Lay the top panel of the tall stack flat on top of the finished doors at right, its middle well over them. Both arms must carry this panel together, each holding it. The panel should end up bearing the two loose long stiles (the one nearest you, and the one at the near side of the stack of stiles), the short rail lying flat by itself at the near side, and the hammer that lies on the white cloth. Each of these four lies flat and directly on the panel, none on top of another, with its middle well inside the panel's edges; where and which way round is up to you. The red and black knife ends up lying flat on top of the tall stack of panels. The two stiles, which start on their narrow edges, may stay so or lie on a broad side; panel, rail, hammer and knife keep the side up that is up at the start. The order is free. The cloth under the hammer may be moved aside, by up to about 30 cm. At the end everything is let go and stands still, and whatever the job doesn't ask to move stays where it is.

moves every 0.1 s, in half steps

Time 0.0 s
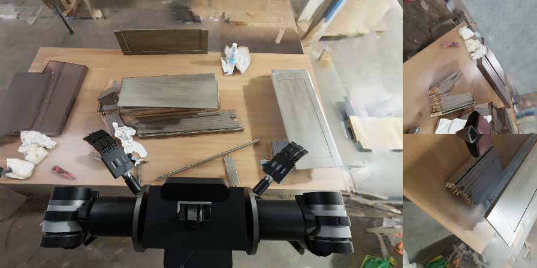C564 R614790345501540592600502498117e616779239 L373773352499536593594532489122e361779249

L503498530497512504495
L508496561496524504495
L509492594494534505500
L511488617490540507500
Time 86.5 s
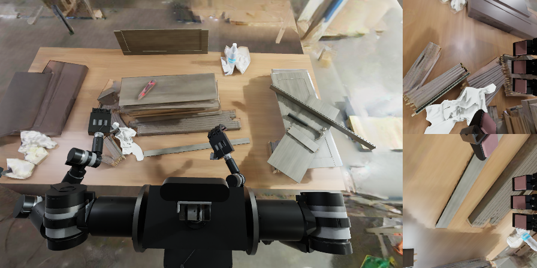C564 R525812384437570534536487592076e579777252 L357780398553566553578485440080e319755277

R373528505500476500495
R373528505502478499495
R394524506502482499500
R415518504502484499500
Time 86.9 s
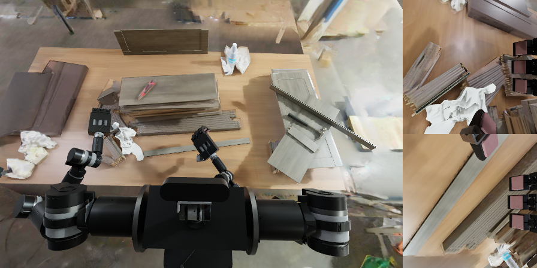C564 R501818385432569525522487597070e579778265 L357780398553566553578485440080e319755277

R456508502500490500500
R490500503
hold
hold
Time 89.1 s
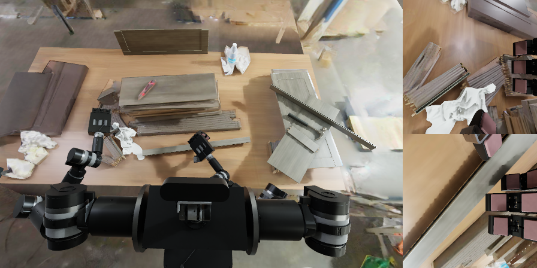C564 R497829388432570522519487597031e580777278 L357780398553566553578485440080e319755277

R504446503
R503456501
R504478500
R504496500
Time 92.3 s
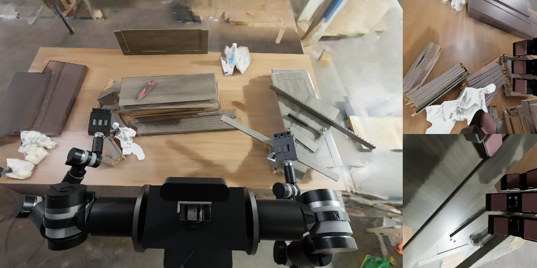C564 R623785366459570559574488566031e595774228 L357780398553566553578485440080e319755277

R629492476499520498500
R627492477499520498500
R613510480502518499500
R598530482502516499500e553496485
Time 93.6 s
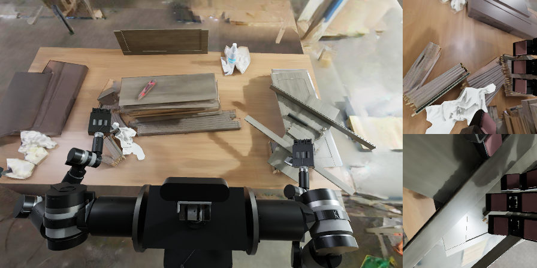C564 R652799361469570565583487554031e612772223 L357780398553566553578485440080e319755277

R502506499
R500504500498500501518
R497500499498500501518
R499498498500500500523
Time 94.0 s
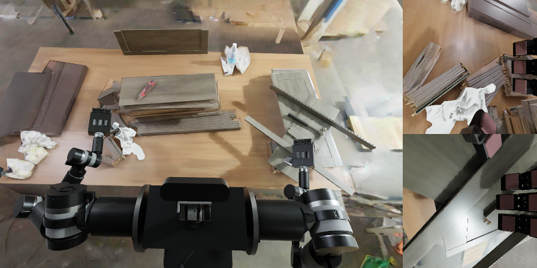C564 R652800361469570565583487554054e612772223 L357780398553566553578485440080e319755277

R499498498500500500517
R496472496500500500509
R495444494
R495412494500498500500
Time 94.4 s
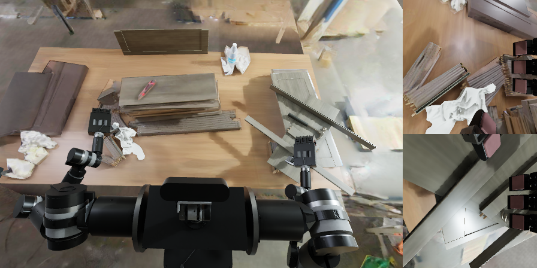C564 R651791360469570564583487555069e610773224 L357780398553566553578485440080e319755277

R492390493500496500500
R498392510497480499500
R503402530493462499500
R513404540491466504505e689484565
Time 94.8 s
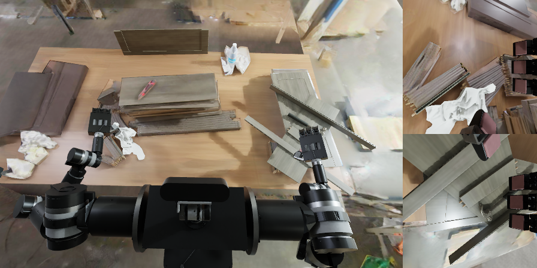C564 R650770363455572554572493569071e624773233 L357780398553566553578485440080e319755277

R514404547488474512505
R512426537492496520500
R512448525495518527500
R504468516496520524500
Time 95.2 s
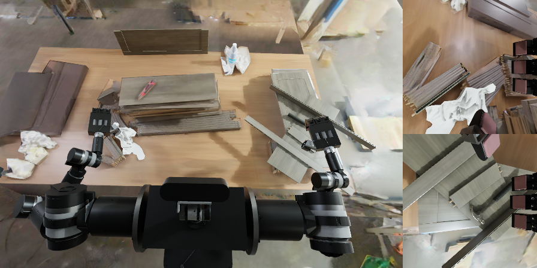C564 R652758370443566550572510569074e638773253 L357780398553566553578485440080e319755277

R502474513497516517500
R499486507497508508500e466512553
R499494503e475508526
hold
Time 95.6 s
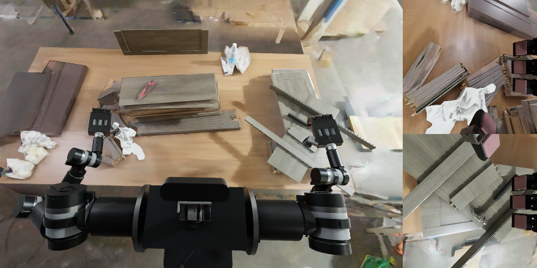C564 R652755371443564552575515565074e634775262 L357780398553566553578485440080e319755277

hold
hold
hold
hold
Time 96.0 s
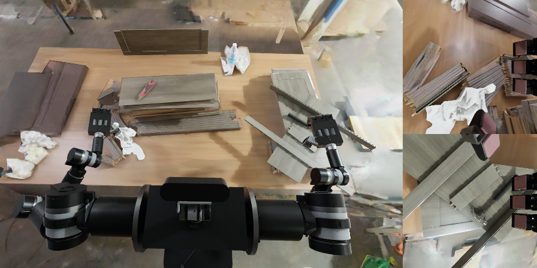C564 R652755371443564552575515565074e634775262 L357780398553566553578485440080e319755277

hold
hold
hold
hold
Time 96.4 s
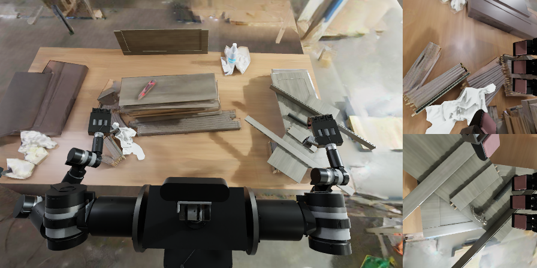C564 R652755371443564552575515565074e634775262 L357780398553566553578485440080e319755277

hold
hold
hold
hold
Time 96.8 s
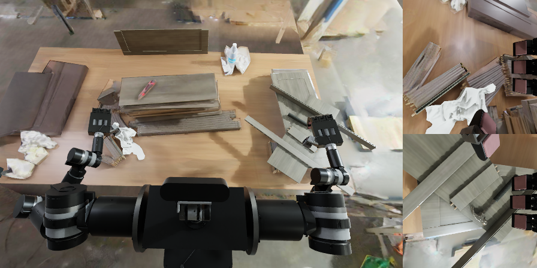C564 R652755371443564552575515565074e634775262 L357780398553566553578485440080e319755277

hold
hold
hold
hold
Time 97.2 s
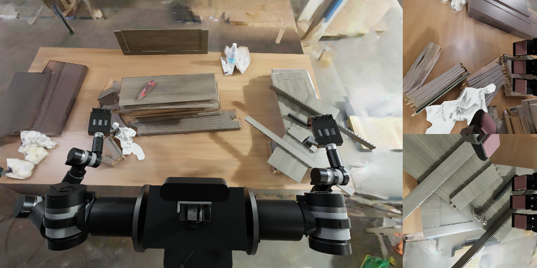C564 R652755371443564552575515565074e634775262 L357780398553566553578485440080e319755277

done
